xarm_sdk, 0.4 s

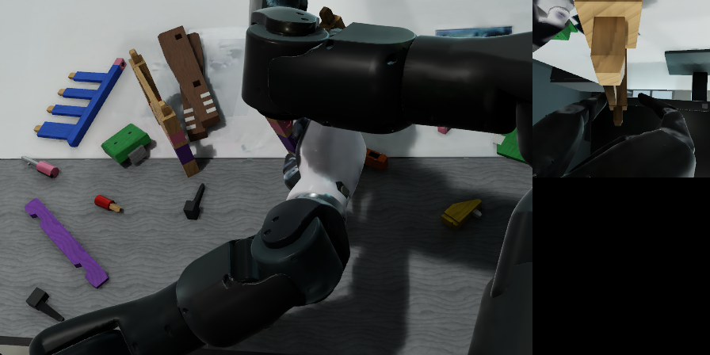R 569 -44 195, 66 -50 -56, 52 84 -13, 31, tips 3 87 173, 5 141 185, -7 91 119, -28 92 121, -46 95 119. L 488 -14 91, 49 64 -59, 79 -61 0, 20, tips 14 105 163, 16 151 170, 22 103 108, 41 105 108, 58 110 105. Camera -27 -184 720, 58 25 -77, 16 -97 -19
right.set_servo_cartesian([569.0, -43.8, 194.5, -167.1, 54.6, 158.8])
right.set_gripper_position(281)
right.move_thumb(2.9, 87.1, 173.3)
right.move_index(4.8, 141.5, 185.5)
right.move_middle(-7.3, 90.6, 119.1)
right.move_ring(-27.5, 92.3, 121.5)
right.move_little(-45.9, 95.0, 119.3)
left.set_servo_cartesian([488.0, -13.9, 90.8, 179.7, -53.6, 52.5])
left.set_gripper_position(176)
left.move_thumb(13.8, 105.2, 163.4)
left.move_index(16.1, 150.6, 169.5)
left.move_middle(21.7, 102.8, 107.9)
left.move_ring(41.2, 105.4, 108.4)
left.move_little(57.9, 109.9, 104.6)

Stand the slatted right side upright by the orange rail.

right.set_servo_cartesian([576.8, -50.2, 186.1, -167.5, 54.0, 158.6])
right.set_gripper_position(313)
right.move_thumb(2.9, 87.4, 173.2)
right.move_index(4.8, 140.7, 185.4)
left.set_servo_cartesian([488.0, -13.8, 90.8, 179.8, -53.6, 52.5])
left.set_gripper_position(0)
left.move_thumb(13.7, 105.1, 163.4)
